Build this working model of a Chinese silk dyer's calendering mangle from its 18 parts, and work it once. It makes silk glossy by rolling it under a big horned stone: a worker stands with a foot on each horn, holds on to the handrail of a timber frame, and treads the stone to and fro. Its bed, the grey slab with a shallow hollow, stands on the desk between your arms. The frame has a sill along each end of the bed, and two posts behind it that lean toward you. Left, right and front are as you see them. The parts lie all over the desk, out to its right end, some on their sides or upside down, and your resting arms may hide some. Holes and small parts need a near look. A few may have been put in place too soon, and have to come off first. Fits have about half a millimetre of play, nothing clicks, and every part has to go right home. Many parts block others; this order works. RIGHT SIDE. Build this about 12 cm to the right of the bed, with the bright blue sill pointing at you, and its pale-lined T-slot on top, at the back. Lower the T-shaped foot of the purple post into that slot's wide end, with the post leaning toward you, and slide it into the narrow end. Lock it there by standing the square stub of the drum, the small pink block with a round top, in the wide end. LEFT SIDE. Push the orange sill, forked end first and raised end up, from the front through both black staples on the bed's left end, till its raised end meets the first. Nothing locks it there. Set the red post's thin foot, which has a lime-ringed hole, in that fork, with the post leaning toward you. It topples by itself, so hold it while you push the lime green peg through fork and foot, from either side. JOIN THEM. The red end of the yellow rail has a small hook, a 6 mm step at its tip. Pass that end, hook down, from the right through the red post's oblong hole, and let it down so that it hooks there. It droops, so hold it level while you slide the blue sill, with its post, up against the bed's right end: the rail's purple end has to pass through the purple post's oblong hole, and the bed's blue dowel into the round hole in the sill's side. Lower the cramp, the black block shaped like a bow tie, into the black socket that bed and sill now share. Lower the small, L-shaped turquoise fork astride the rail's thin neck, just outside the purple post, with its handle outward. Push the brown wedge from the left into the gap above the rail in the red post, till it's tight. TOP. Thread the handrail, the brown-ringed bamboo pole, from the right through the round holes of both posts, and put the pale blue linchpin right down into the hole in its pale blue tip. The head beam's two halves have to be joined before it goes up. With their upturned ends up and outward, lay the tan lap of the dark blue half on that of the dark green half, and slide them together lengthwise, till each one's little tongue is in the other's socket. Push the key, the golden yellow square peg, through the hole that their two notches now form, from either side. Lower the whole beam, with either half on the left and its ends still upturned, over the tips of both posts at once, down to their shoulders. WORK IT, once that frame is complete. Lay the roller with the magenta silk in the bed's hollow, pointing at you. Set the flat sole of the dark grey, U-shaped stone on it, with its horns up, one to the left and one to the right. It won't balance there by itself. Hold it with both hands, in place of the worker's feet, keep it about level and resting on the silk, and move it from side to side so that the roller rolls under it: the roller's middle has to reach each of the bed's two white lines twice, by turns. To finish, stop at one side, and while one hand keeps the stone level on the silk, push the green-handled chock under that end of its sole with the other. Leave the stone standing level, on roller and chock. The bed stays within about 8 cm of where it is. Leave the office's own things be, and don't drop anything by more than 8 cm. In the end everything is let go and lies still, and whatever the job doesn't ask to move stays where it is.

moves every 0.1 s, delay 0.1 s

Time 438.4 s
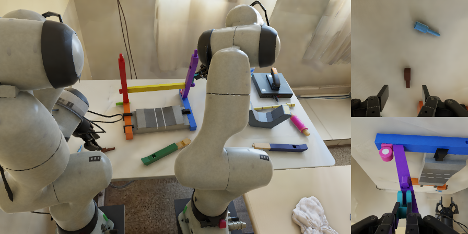C548 R537684484416552485522507403014e550591401 L438714403536592514464500593058e441558332

R504499500493502501490
R505498500493502501490
R505497500493503501490
R505497500493502501490
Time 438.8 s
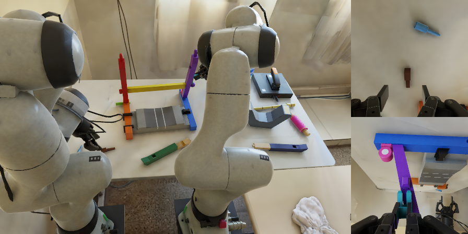C548 R537685484415551484521506402014e550592401 L438714403536592514464500593058e441558332

R505498500495502501490
R504500500496501500490
R502502499
R500502498
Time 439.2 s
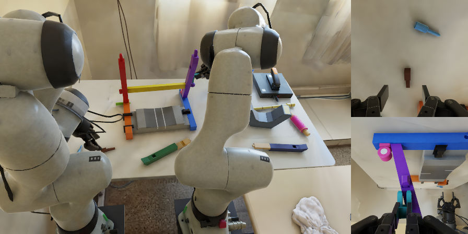C548 R538684485414549484519502402014e552593402 L438714403536592514464500593058e441558332

R499501498
R499501498
R500500498
R501501497
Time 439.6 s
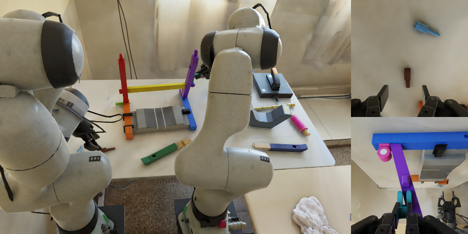C548 R538684485414548484519501402014e553593402 L438714403536592514464500593058e441558332

R501501497
R501501497
R501501498
hold
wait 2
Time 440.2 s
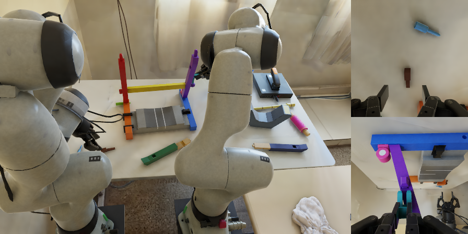C548 R538685485414549483519500402014e552593402 L438714403536592514464500593058e441558332

hold
R499501499
R498503499502500500490
R497505498
R497506498
R498508498
R499509498
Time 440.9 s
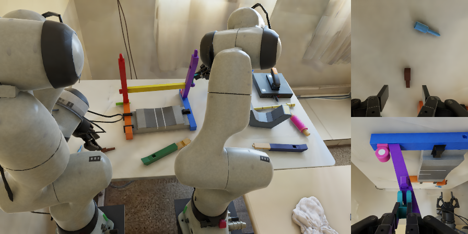C548 R537685484415549483520500402014e552593402 L438714403536592514464500593058e441558332

R500508499
R500508499
R500507500
R500507500
R500507500
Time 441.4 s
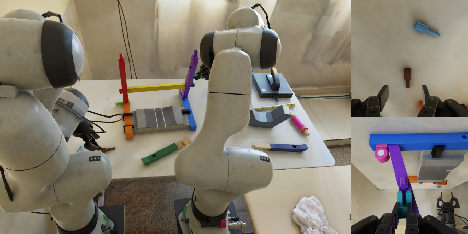C548 R537685484415549483520500402014e552593402 L438714403536592514464500593058e441558332

R500505499
R499503499
hold
hold
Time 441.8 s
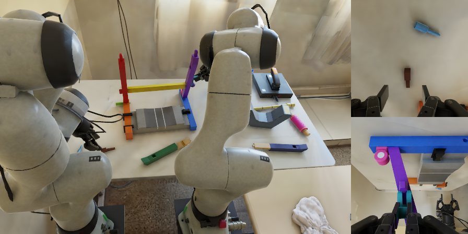C548 R537687484415549483520501402014e552593402 L438714403536592514464500593058e441558332

R499501501
R499502501
R499505501
R499508501
R499509501
R500511501
R500513501
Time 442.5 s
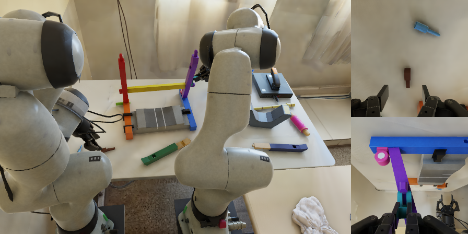C548 R537688484415550483520502402014e552593402 L438714403536592514464500593058e441558332

R500514501
R500516501
R500519501
R500521501
R500523501
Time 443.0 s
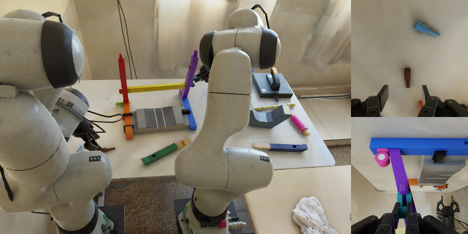C548 R537689484415550484520502402014e552593402 L438714403536592514464500593058e441558332

R499519501
R499513501
R499509501
R499509501
